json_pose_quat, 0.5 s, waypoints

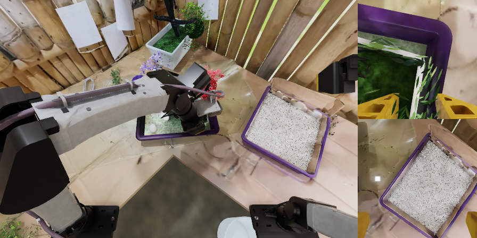R 271 -350 317, 49 -1 -87, 1 -100 2, 93. L 290 -49 93, 8 -40 -91, -96 -27 4, 32. Camera 48 15 560, 49 0 -87, 0 -100 0
{"right": {"position": [0.271, -0.350, 0.317], "rotation": [0.007, 0.967, 0.007, 0.254], "gripper": 0.093}, "left": {"position": [0.290, -0.049, 0.093], "rotation": [0.141, 0.781, -0.588, 0.154], "gripper": 0.032}}

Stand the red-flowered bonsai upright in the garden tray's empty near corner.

{"right": {"rotation": [0.007, 0.967, 0.008, 0.254]}, "left": {"position": [0.261, 0.026, 0.191], "rotation": [0.115, 0.862, -0.448, 0.207], "gripper": 0.094}}
